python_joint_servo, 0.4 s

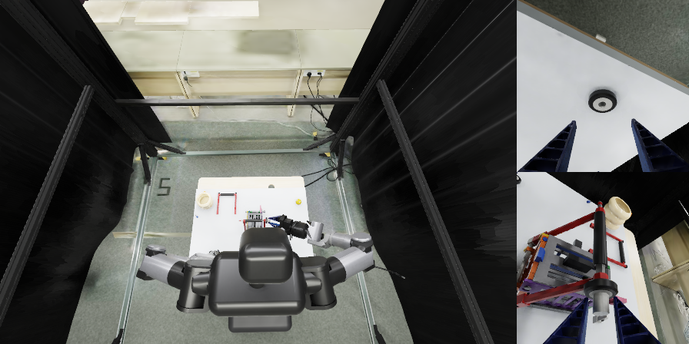R joints -35 -69 81 -104 148 19 57, 292 -81 179, 31 86 -40, 79 0 61, 27. L joints -26 65 -99 -126 -7 72 135, 112 286 51, 22 13 -97, -50 87 0, 58. Camera 40 -1 1440, 42 -1 -91, -2 -100 1
right.servo_j([-0.604, -1.203, 1.419, -1.821, 2.583, 0.330, 0.993])
right.gripper.move(0.027)
left.servo_j([-0.458, 1.129, -1.732, -2.204, -0.123, 1.255, 2.352])
left.gripper.move(0.058)

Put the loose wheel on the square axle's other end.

left.servo_j([-0.457, 1.109, -1.731, -2.166, -0.123, 1.237, 2.347])
